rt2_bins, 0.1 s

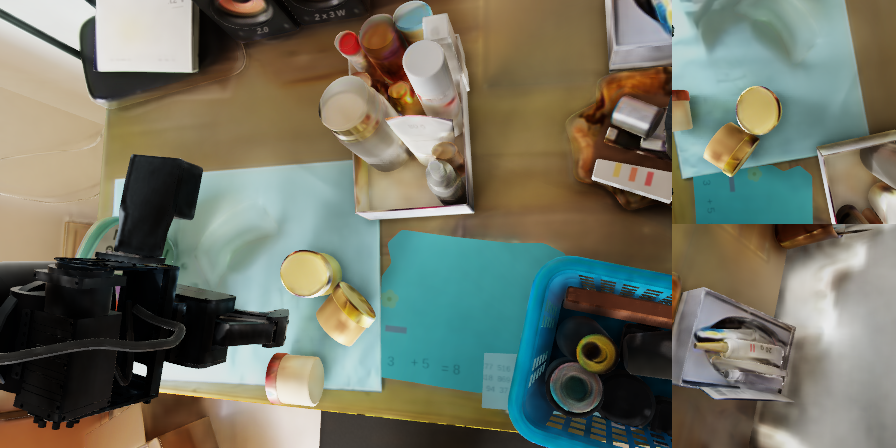R 468 -331 163, 80 23 -56, 28 -96 0, 107. L 255 96 193, 4 -1 -100, -14 -99 0, 93. Camera 290 -186 691, 10 35 -93, 4 -94 -35

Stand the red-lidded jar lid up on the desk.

0 128 128 128 128 128 128 0 127 127 128 129 128 129 35
